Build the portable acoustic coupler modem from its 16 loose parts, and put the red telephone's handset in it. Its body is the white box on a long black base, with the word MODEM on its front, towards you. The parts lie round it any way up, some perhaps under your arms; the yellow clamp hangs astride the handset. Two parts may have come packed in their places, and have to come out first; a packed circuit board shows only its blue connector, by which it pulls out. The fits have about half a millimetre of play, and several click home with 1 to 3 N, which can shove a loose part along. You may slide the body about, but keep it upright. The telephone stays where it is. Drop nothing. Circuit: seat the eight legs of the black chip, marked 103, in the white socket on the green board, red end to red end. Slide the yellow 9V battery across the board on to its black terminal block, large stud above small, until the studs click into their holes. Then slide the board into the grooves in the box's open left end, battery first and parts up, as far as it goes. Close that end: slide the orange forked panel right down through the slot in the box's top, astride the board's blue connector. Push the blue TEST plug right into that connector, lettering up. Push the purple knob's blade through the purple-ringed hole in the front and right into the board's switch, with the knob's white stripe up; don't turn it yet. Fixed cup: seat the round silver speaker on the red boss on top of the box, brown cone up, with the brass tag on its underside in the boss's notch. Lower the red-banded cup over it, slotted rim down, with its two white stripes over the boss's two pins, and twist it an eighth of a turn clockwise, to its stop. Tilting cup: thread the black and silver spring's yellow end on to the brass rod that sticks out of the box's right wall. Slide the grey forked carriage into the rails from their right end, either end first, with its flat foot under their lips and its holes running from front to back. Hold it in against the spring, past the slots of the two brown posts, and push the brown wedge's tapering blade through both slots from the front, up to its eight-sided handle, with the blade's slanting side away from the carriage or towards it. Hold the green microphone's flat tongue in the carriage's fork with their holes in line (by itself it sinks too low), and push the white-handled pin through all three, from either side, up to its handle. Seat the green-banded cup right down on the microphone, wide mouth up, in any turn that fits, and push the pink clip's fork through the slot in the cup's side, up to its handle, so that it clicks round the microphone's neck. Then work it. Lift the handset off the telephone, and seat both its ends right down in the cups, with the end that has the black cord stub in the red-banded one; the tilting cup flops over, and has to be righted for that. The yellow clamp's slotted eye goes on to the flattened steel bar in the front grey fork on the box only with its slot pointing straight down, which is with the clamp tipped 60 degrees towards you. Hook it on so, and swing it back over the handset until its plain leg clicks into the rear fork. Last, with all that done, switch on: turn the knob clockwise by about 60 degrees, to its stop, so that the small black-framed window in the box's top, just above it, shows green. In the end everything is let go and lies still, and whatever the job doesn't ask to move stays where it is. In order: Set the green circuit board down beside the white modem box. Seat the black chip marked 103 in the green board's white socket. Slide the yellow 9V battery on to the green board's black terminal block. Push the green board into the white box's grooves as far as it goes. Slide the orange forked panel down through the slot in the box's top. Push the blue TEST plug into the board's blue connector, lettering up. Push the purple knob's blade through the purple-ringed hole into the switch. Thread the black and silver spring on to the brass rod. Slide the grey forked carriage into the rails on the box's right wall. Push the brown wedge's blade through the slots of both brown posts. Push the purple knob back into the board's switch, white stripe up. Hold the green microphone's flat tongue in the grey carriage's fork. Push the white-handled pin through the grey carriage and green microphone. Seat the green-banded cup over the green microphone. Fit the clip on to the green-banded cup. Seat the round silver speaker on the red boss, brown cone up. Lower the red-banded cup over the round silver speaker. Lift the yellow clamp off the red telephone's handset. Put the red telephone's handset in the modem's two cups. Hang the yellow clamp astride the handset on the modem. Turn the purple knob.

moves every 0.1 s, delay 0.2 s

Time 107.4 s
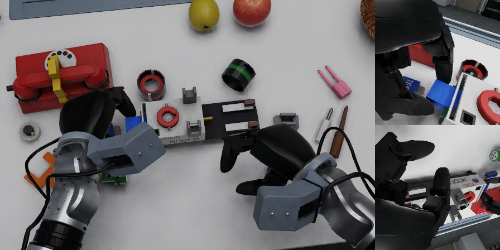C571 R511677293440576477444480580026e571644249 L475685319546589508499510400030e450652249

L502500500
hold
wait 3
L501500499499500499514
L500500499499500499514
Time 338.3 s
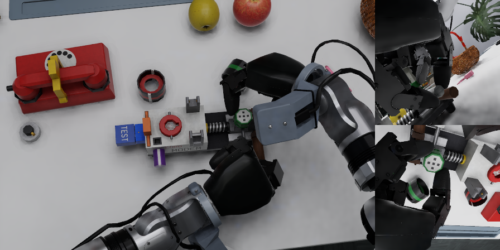C571 R517677316463586463426497567027e560639274 L522684301511576564404526486013e458653255

L499500503
L499500503
L499500504
L499500505
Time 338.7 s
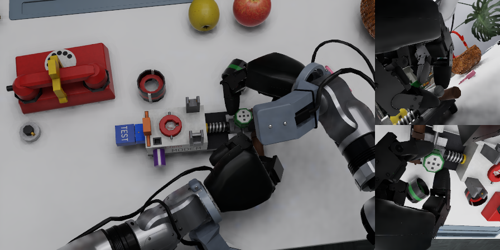C571 R517677316463586464426497567027e560639274 L522684302511576564404526486013e458652257

L499500505
L499500505
L499500506
L499499505
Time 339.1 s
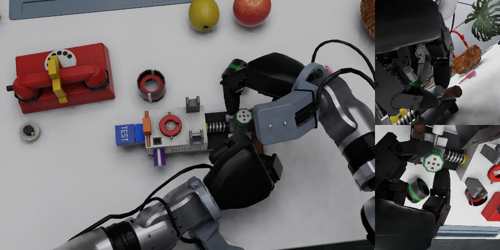C571 R517677316463586464426497567027e560639274 L522684303512576564404526487013e458651258

L499499505
L499499504
L498499504
L498499504
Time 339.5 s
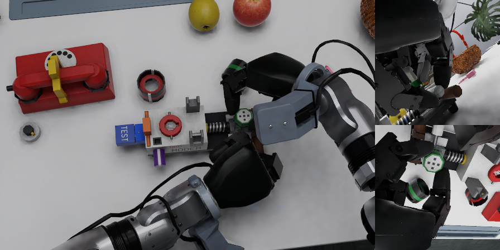C571 R517677316463586464426497567027e560639274 L522685303512576564404526487013e458651258

L498499503
L498499503
L498499503
L499499503
L499499503
L499499503
L499499502
L499499502
L499499502
L499499502
L499499502
L499499502
L499499502
L499499501
hold
L499499501
R500500500500500500520
R500500500500500500520
